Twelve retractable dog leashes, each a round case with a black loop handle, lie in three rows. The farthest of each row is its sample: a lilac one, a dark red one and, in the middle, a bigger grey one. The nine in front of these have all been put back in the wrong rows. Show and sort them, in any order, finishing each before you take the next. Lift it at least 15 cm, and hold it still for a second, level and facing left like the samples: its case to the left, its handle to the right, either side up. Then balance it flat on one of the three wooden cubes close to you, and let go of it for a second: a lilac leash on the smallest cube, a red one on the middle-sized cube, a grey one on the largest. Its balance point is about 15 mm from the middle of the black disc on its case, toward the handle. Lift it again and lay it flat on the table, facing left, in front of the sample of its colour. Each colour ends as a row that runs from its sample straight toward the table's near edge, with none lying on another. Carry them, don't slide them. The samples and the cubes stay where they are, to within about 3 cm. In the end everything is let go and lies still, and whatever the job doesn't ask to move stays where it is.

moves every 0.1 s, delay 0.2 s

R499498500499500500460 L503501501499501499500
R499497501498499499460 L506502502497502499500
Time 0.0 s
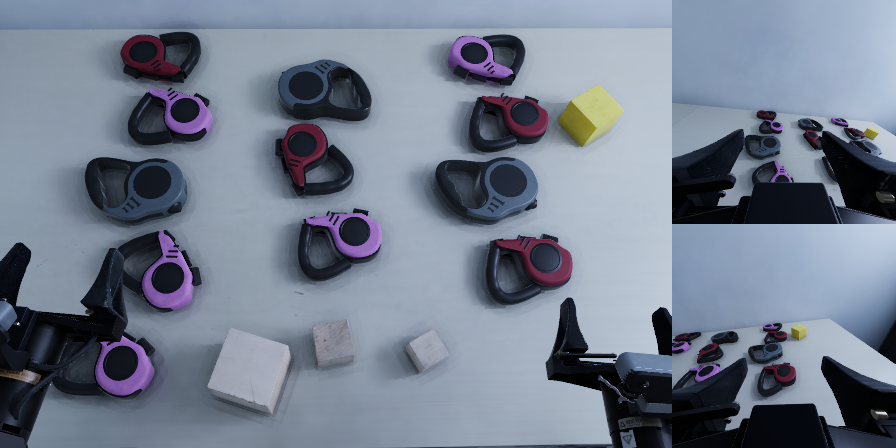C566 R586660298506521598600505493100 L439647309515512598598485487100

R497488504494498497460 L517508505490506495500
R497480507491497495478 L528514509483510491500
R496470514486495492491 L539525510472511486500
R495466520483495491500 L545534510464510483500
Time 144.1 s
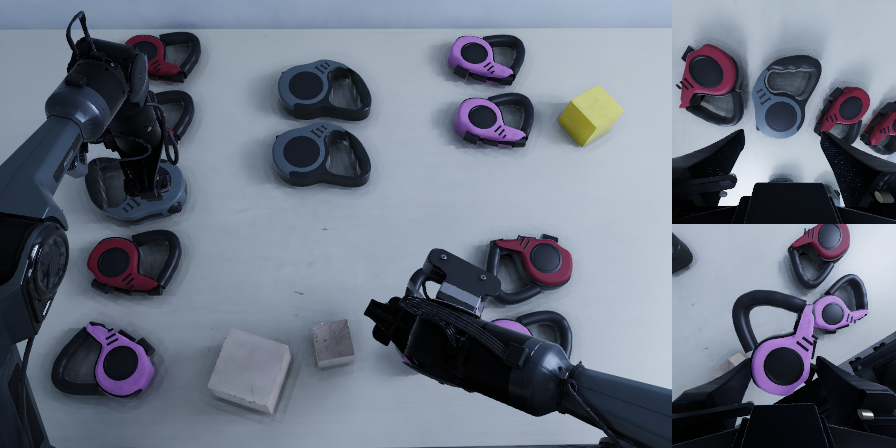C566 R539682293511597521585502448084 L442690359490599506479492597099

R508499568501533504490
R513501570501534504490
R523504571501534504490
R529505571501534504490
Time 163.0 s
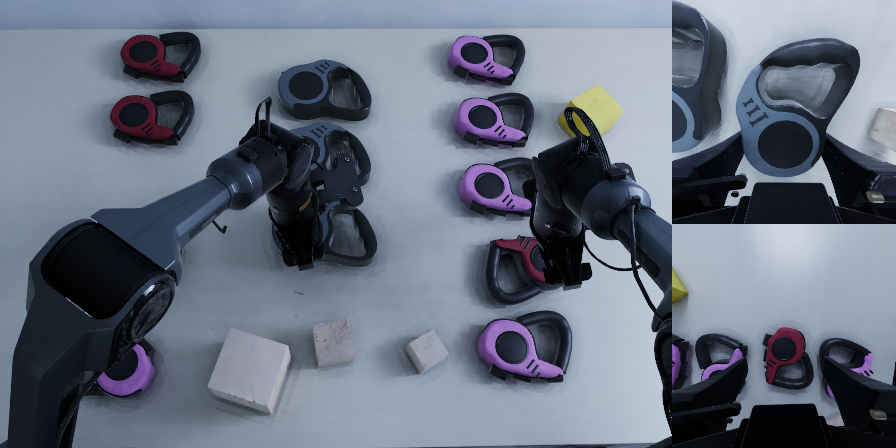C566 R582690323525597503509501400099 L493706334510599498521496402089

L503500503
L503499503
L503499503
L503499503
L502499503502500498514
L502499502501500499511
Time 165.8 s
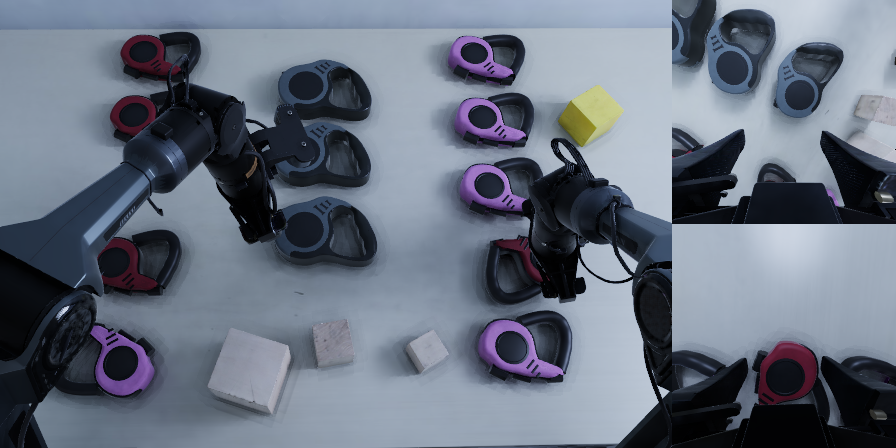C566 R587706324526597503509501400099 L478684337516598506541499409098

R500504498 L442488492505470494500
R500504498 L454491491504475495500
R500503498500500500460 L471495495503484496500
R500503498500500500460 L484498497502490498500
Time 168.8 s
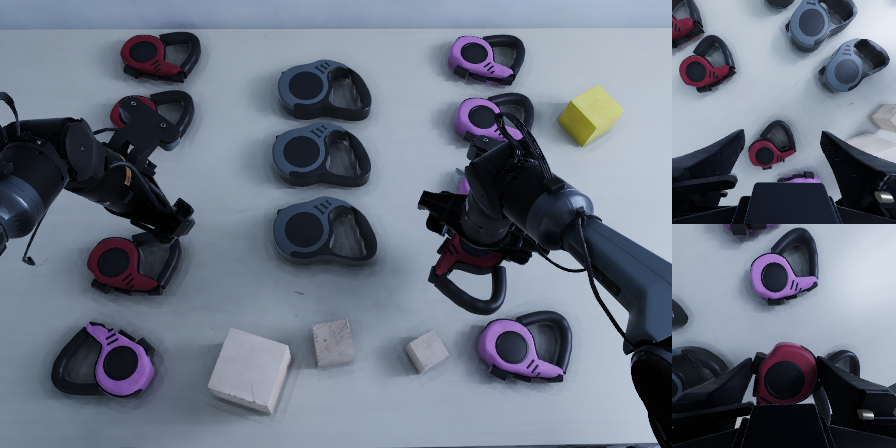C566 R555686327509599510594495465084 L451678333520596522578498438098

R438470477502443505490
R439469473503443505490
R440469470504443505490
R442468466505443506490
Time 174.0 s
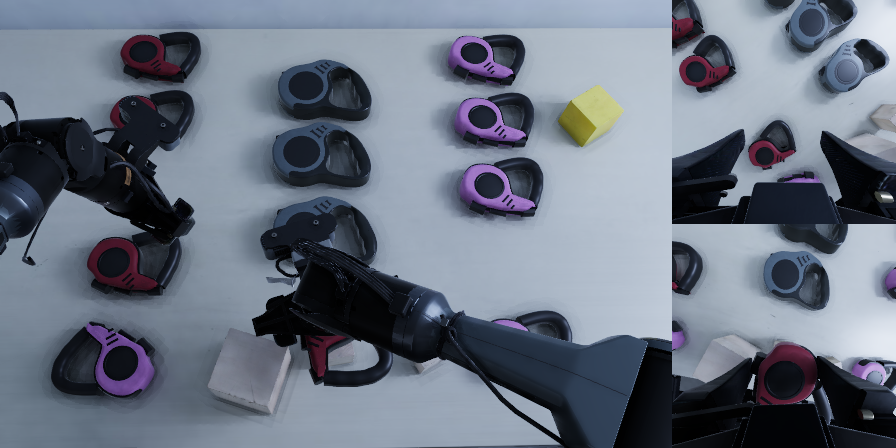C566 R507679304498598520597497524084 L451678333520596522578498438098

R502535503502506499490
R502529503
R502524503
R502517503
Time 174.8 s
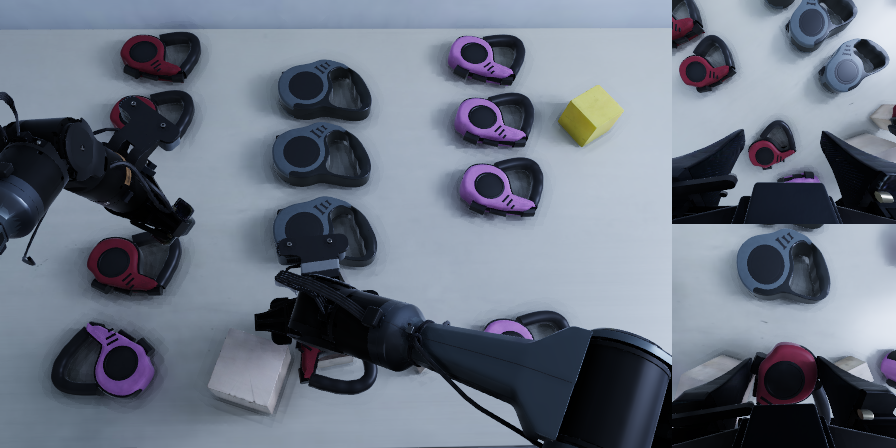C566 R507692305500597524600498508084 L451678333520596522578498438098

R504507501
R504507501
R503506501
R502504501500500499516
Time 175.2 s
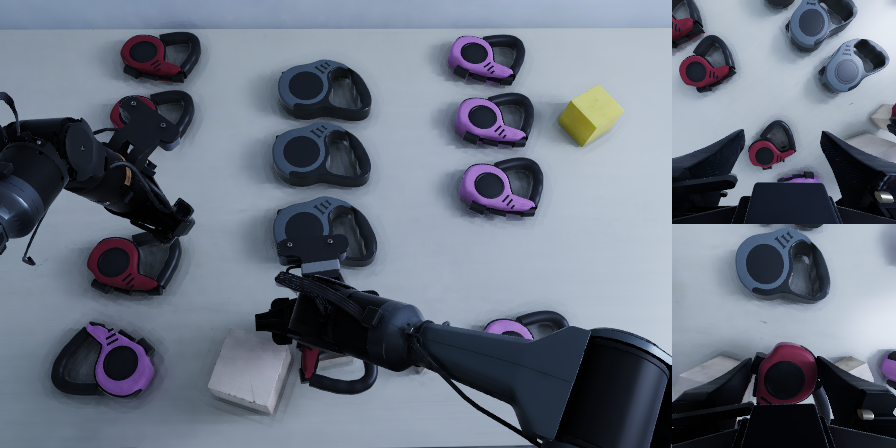C566 R507693305501597524600497508084 L451678333520596522578498438098

R501502501500500499516
R500500500500500500513
hold
hold
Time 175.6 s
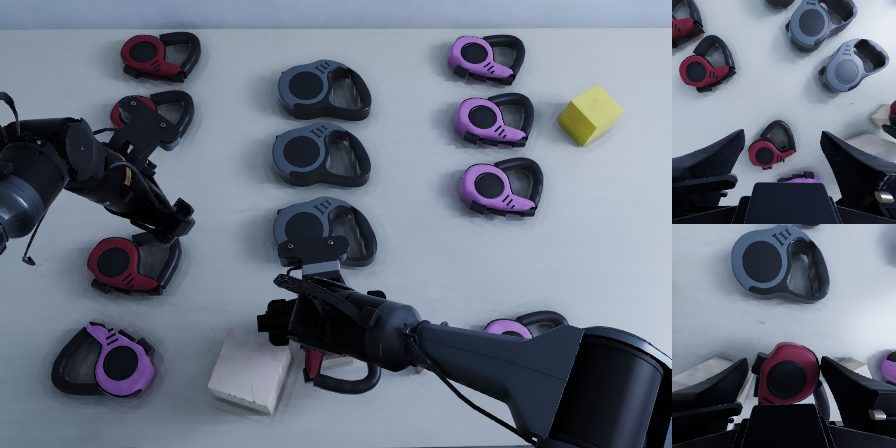C566 R508694305502597524600496508098 L451678333520596522578498438098

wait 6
R500497498
R500493496
R500478492
R499463489
R505454493499501500500
R510452498
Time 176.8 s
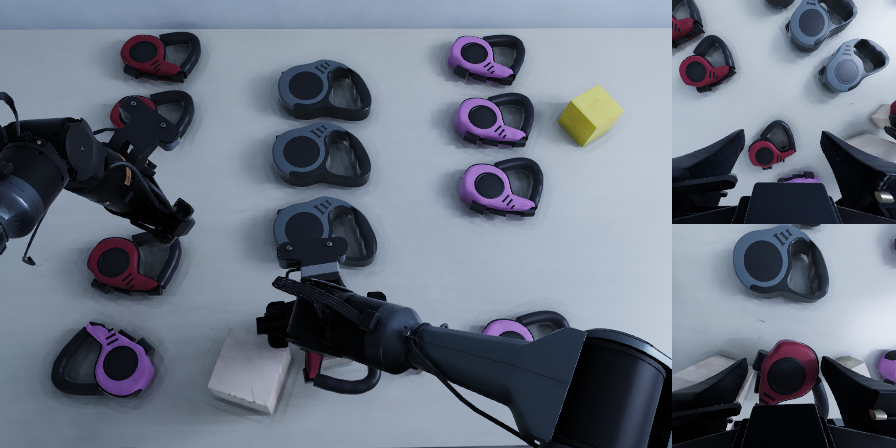C566 R508691304502597524600495508098 L451678333520596522578498438098

R528465512497501500500 L504500499500501500500
R543476526495501500500 L509500498500503500500
R560486536495502500500 L526500493500509500500
R571493537495502500500 L542500488500514501500
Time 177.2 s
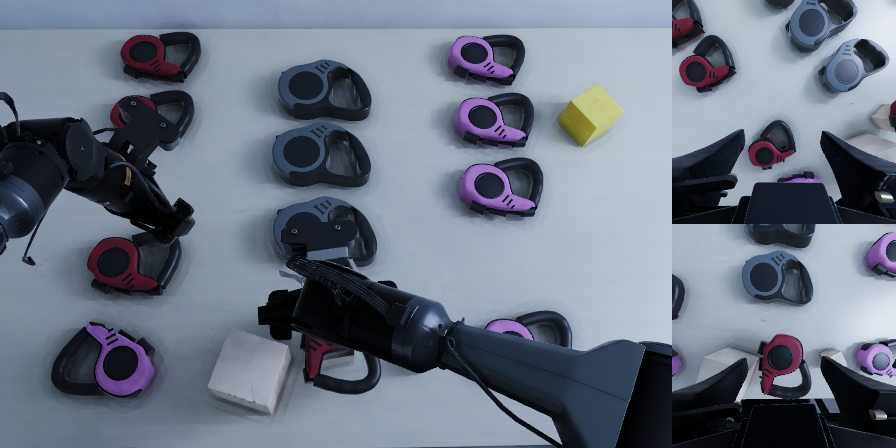C566 R511679305502597523600497507098 L451678333520596522578498437098

R577497531496501501500 L561501477500521501500
R578498527496501502500 L572501469500525501500
R575498520498501503500 L576502460500528501500
R573498514500501504500 L575502453500529501500
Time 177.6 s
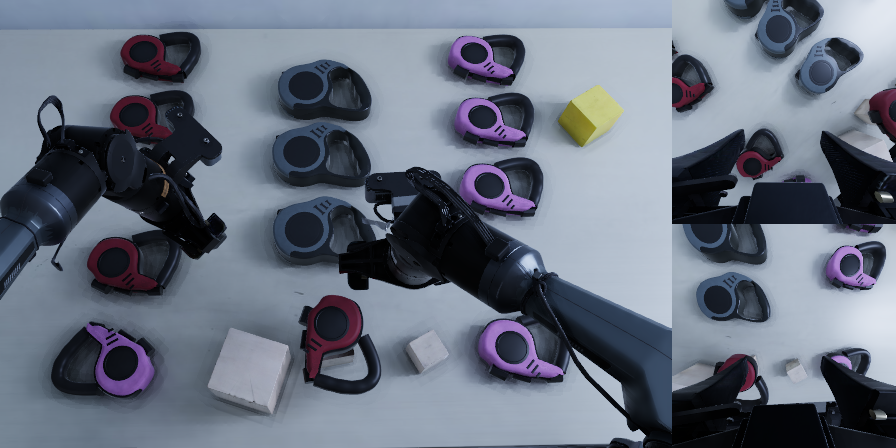C566 R535677316503599516600497503098 L465678328523596518566498425098

R571499506501501504500 L568502447500528501500
R570500501502501504500 L564502443500528501500
R566501495503501503500 L550502449500524501500
R564501491504501503500 L540502454500520501500
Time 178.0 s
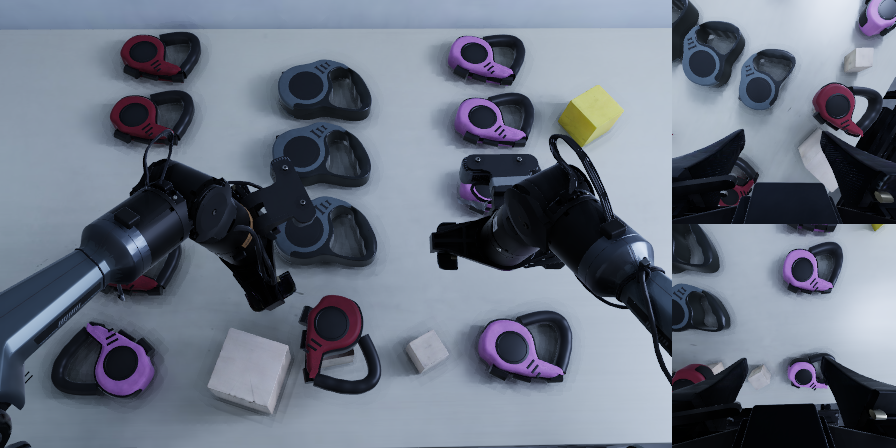C566 R560677320500599514600500500098 L488679312527596509539498408098

R560502485505502502500 L524501470500513500500
R558502482506502501500 L513501482500508500500
R553503477507502500500 L506500492500504500500
R549504475507502499500 L502500496
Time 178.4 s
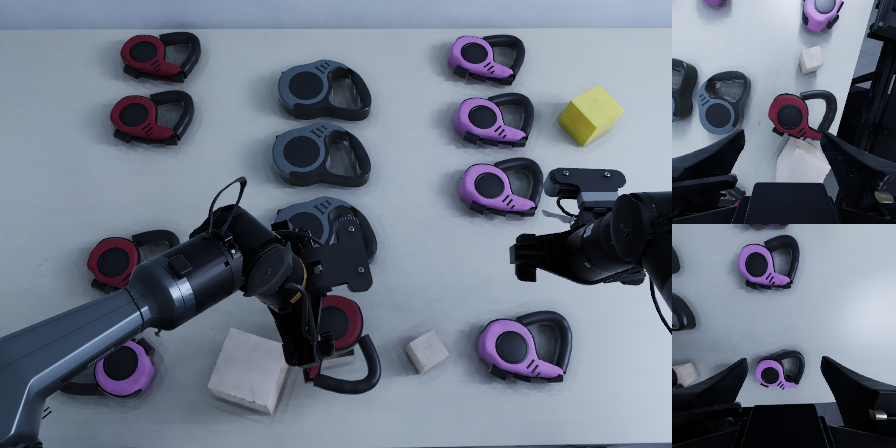C566 R582679315498599516600503496098 L500679299528596504519498402098

R539503477506502499500 L501500497
R530502481506502499500 L502500497
R518500489505501499500 L502500497
R510499494504500499500 L501500497
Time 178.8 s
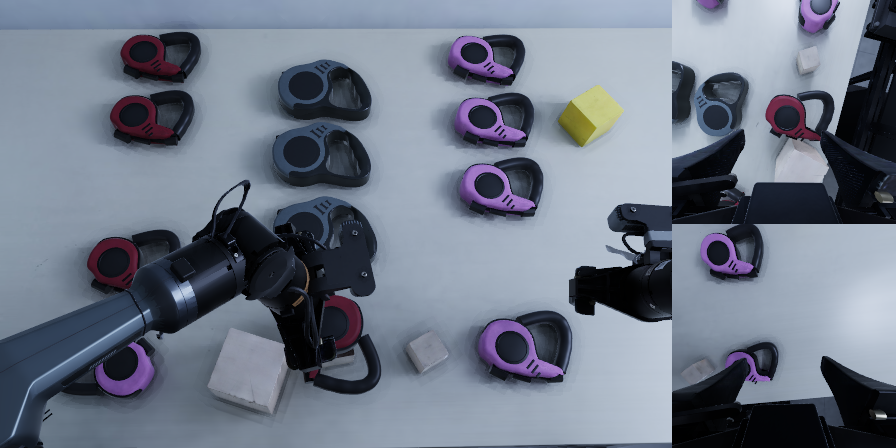C566 R598680306499598521600503493098 L500679298528596503518498402098

R504498499503500499500 L501500498
R502498501
R501498502
R501498501
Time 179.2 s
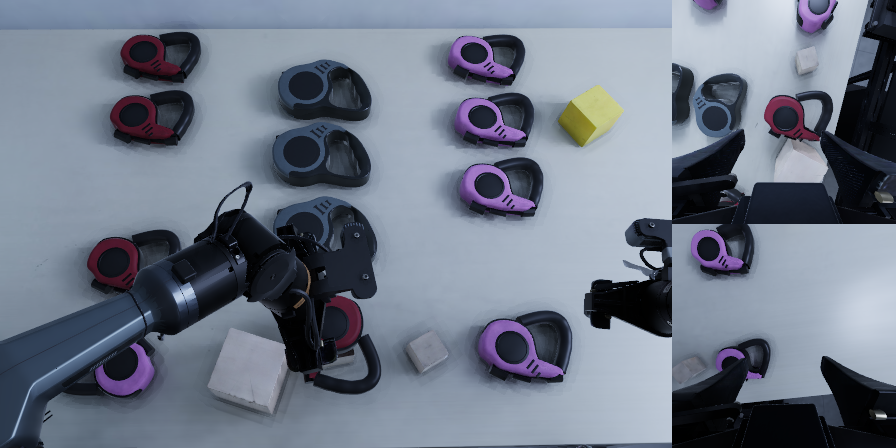C566 R601681303499597523600502493098 L500679298528596503517498401098

R501498501
R501498501
R500498501
hold
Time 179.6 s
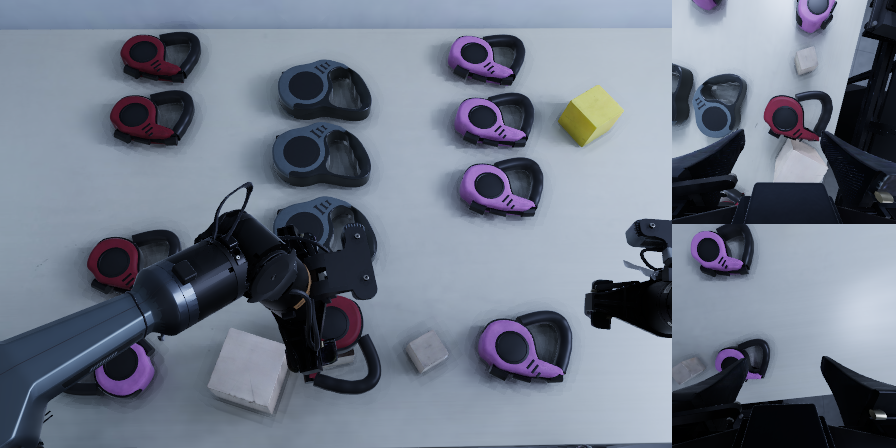C566 R601681303500597524600502492098 L500679297528596503517498401098

hold
hold
hold
L500501500
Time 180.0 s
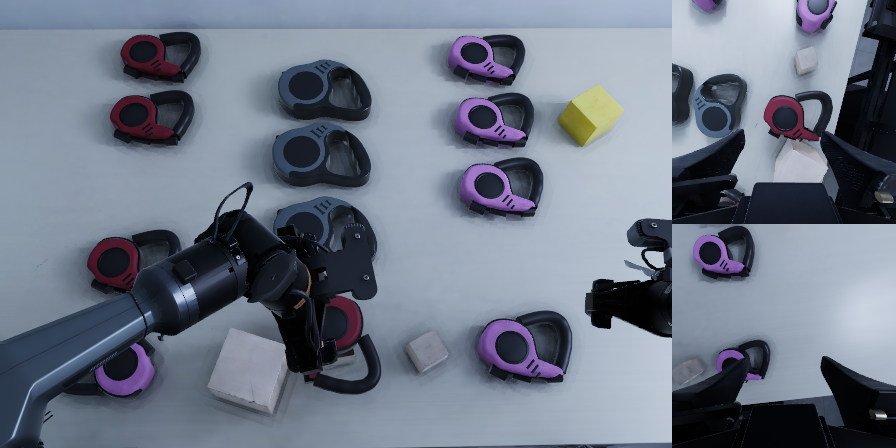C566 R601680304500597525600502492098 L501679297528596503516498401098

hold
L502508500500499501500
L505515500
L508526501
L509535502
L508536502
L507534502
L505527501
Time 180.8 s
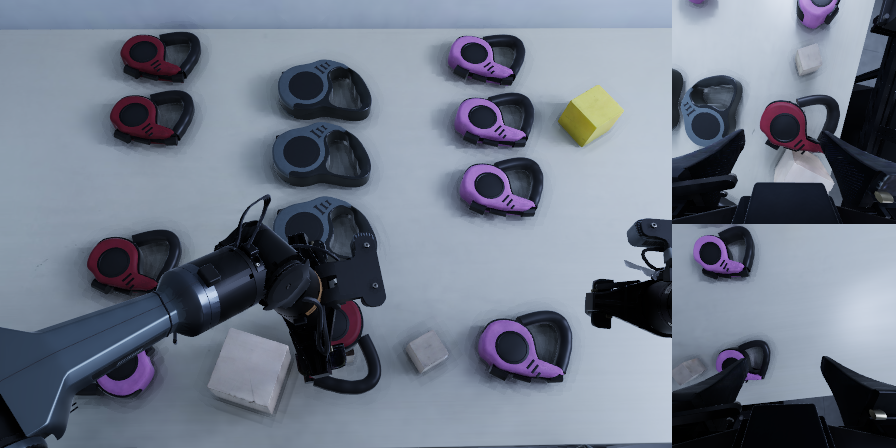C566 R601680304500597525600502492098 L503687298527596503516499401098

L504521501
L502513500
L501509500
L499505500
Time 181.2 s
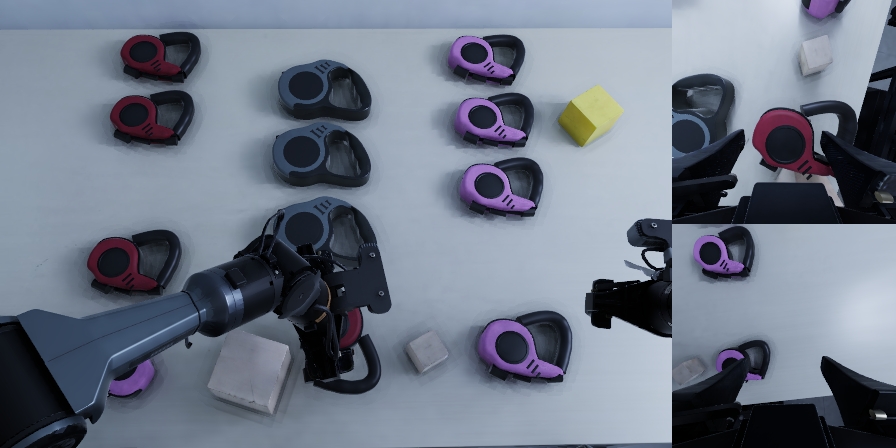C566 R601680304500597525600502492098 L505695298527596503517498402098

L498504499
L498503499
L498503499
L499503500500499500460
L499502500500499500460
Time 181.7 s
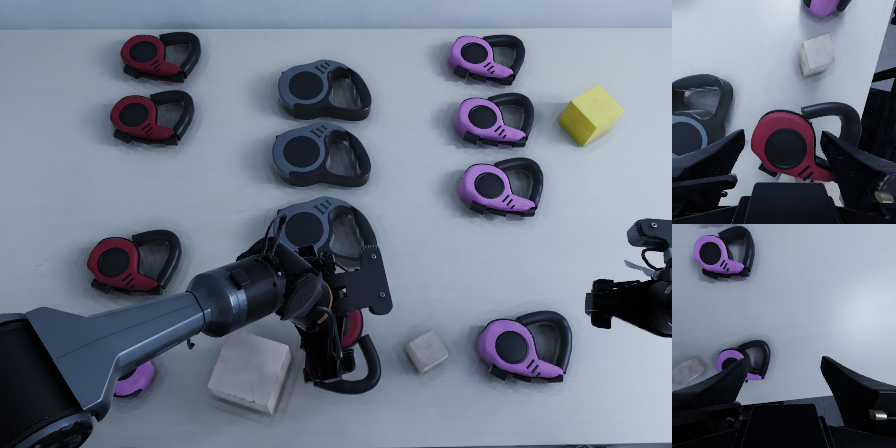C566 R601680304500597525600502492098 L506696298527596503517499401098

L499501500500499500460
L499501500500499500460
L499501500500500500460
L499501500500500500460
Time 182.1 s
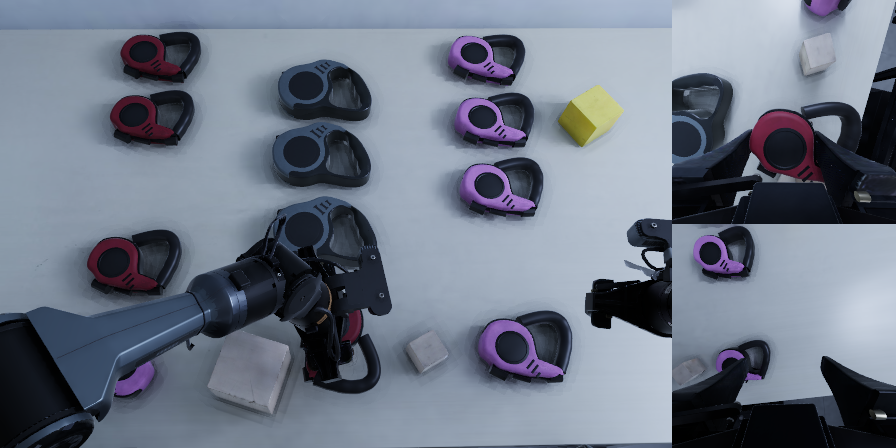C566 R601680304500597525600502492098 L506697298527596504517499402075

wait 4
L498497501
L498494501
L497481501
L498467501
L496458507501497500490
L496453515502494499490
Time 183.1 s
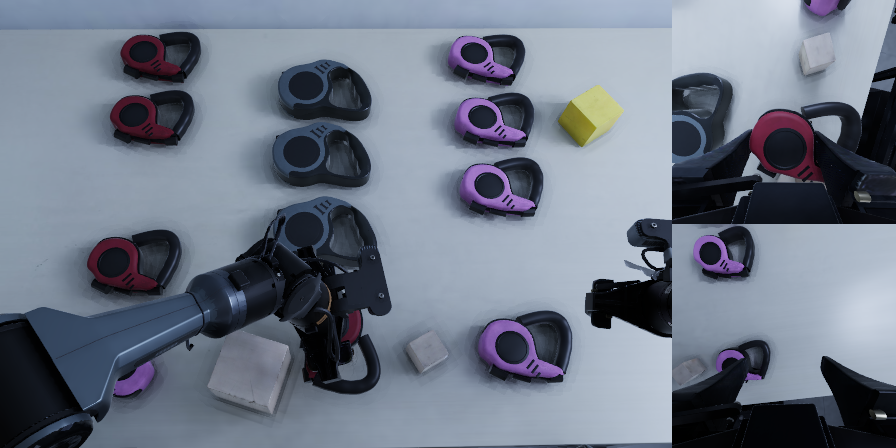C566 R601680304500597525600502492098 L505696298527596503517498402075

L486465533503486499490
L477477547503479499490
L464489560503471499490
L455495568503467499490
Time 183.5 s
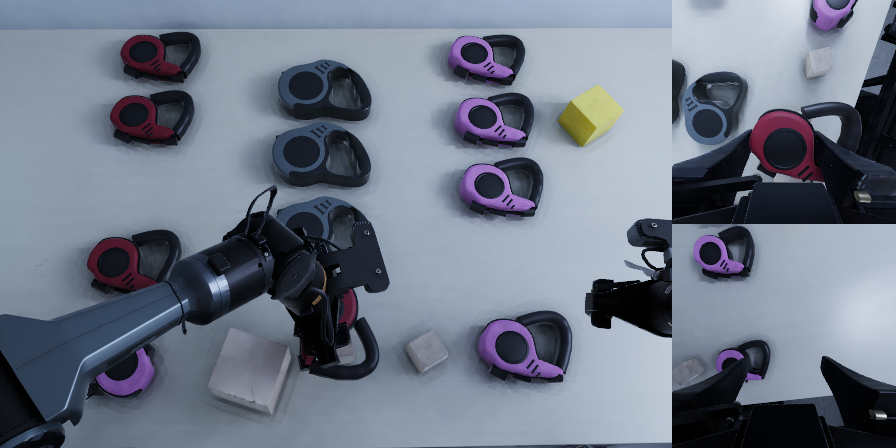C566 R601680304500597525600502492098 L503686302526597504527497404075

L447500569502465499490
L443502569503465498490
L438502564504465498490
L435502561504465498490
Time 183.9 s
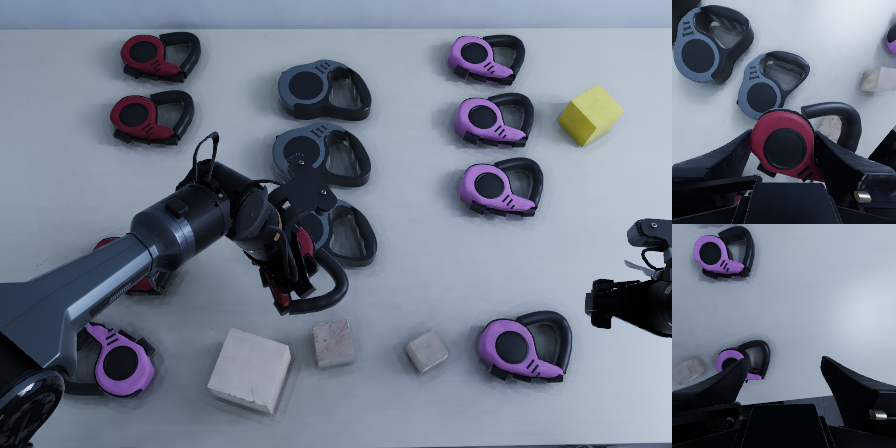C566 R601680304500597525600502492098 L489687322522597513560497420075

L430501555504465498490
L426501551504465499490
L421502545504465499490
L418502541505465499490
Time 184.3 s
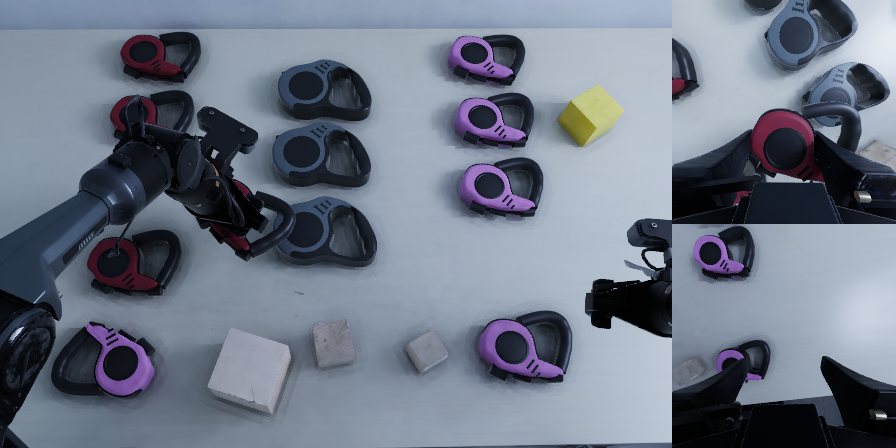C566 R601680304500597525600502492098 L468691340516596521587496450075

L421503533505468499490
L425504528505470500490
L443511521504478500490
L458519516504485500490
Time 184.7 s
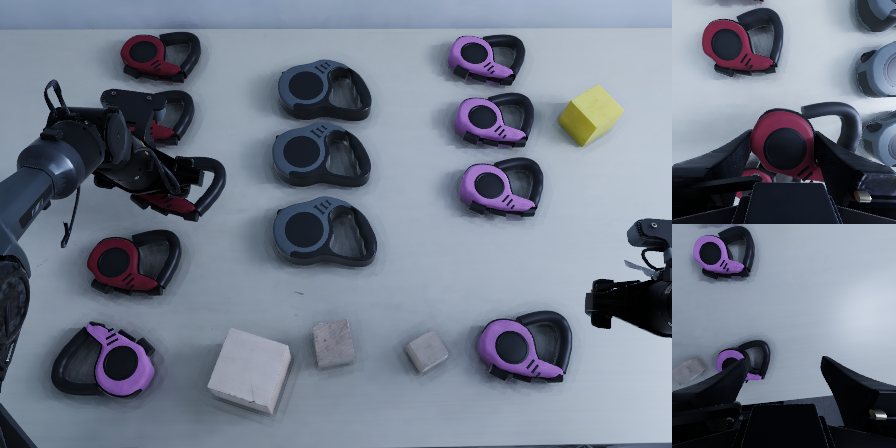C566 R601680304500597525600502492098 L443695351507596527599496487075

L477523512504492501490
L489524509504496501490
L496519507503499500490
L497514506
